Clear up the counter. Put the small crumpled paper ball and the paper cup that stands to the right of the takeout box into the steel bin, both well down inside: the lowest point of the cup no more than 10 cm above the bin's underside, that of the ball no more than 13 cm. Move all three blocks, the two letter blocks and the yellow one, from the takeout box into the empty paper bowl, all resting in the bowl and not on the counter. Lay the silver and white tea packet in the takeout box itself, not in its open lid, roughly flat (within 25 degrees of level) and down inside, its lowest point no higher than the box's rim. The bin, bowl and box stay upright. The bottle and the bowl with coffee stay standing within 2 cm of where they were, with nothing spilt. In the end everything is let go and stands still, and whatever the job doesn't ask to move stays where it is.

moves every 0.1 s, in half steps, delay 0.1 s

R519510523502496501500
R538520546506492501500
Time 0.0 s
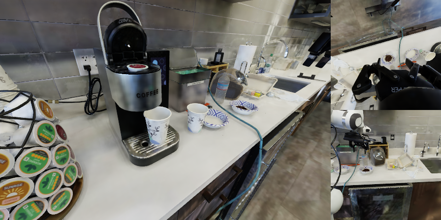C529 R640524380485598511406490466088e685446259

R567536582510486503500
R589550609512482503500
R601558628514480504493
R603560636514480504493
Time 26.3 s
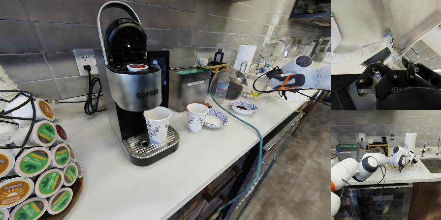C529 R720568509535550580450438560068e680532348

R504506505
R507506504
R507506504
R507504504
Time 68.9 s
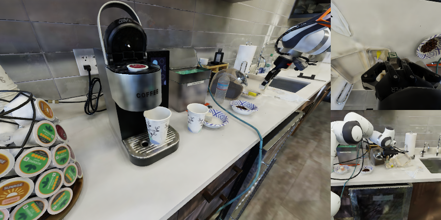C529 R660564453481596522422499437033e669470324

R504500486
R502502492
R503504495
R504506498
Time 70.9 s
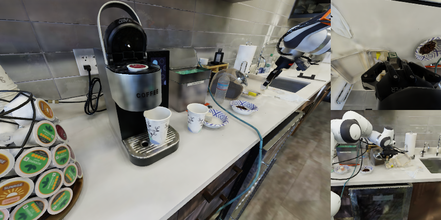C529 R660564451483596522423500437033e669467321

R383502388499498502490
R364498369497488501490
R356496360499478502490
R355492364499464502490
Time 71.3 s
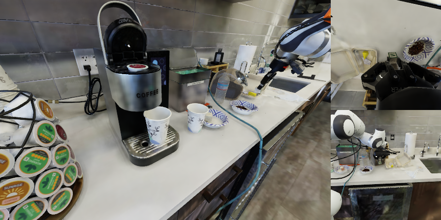C529 R643565438482596521427501432033e665462314

R357492370499454502490
R359492378500444500490
R359492385500438500490
R360494391502438501490
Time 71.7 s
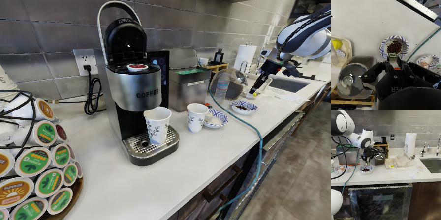C529 R619565419477596515445500417033e663456305

R358496394502440501490
R362498403500448500490
R366500413499456502490
R373502428499468502490
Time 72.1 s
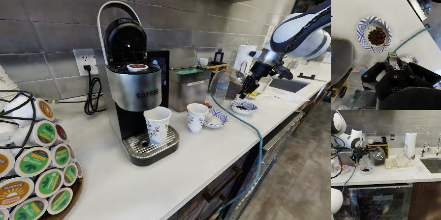C529 R597566404474596509471501404033e660455300

R377506440498478499490
R386514457498488499490
R389522471
R405538487
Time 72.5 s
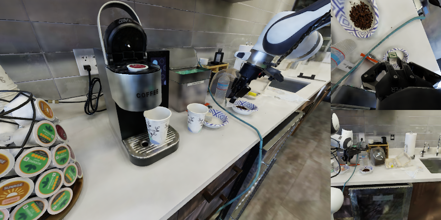C529 R579566392473596505484501401033e656455299

R419550498
R445566509
R463576515
R477574519
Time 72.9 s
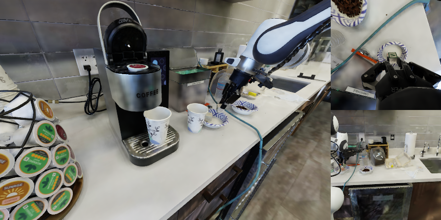C529 R570573388473596505485501401033e652458301

R480568518
R481554516
R479544515
R480526514
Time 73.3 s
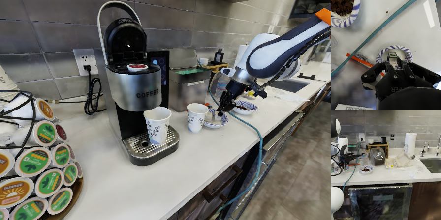C529 R570583389474597505484501401033e649461305

R482514515
R482506515498502503516
R482502515498502503516
R482502515498502503516
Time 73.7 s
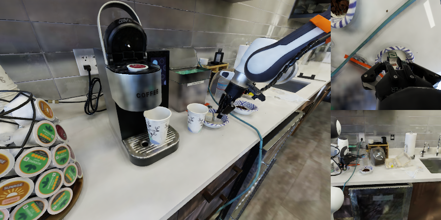C529 R569585389475597505484501401036e648462306

R483502513498502503510
R483492513
R484480511
R488452509
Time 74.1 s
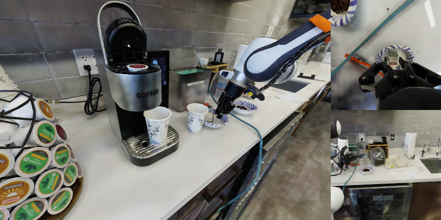C529 R569585390474596506484501401049e648462306

R491426507
R523410509
R554400516
R607414531496504500500
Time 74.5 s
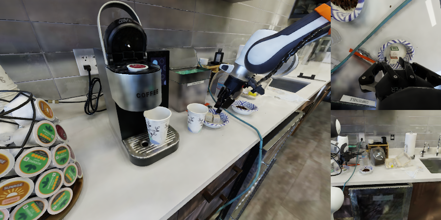C529 R568577392473596506484502401049e650461305

R646434541
R670456551494508499500
R674470553494514499500
R665478559491526499500
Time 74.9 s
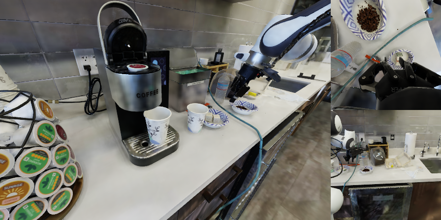C529 R587567401474596507481503402049e657456302

R652482565491536499500
R642488574491546499500
R636490584490554497500
R633492594490560497500
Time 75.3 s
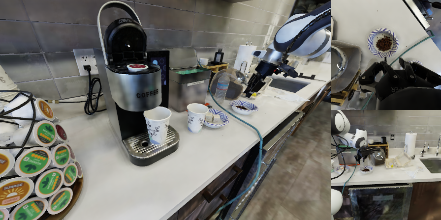C529 R613565413478597511464502407049e662456303

R632496602489562496500
R634502611490564494500
R636506616490564494500
R630510622490560494500
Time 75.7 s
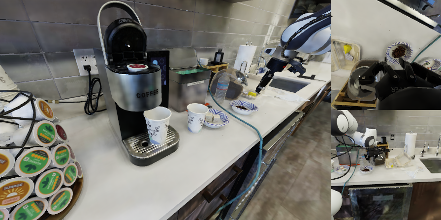C529 R634564426483598514438501422049e665458307

R623512625490554494500
R606516631491544495500
R591522636491536495500
R571528643493524496500
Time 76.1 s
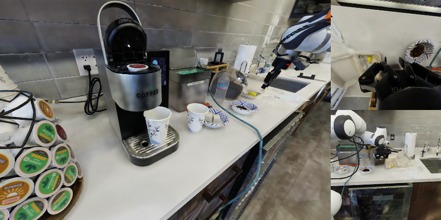C529 R654564442489598515420501440049e666465318

R559534647494514499500
R544540641496508500500
R536546631496506502500
R521552606496504502500
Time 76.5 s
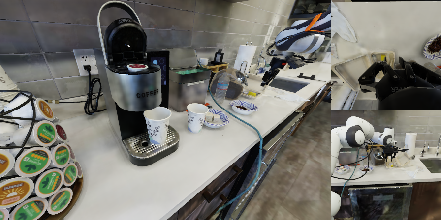C529 R664567459493599515416502445049e668479331

R509554582497504505500
R498540557497504505500
R492524537499504506500
R489508522498504508500
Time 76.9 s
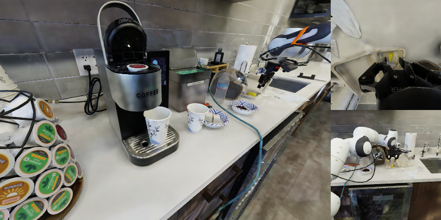C529 R668574470495599514416503445049e670494341

R488498512498504508500
R490496505498504508500
R492498502498504508500
R493502500496504507500
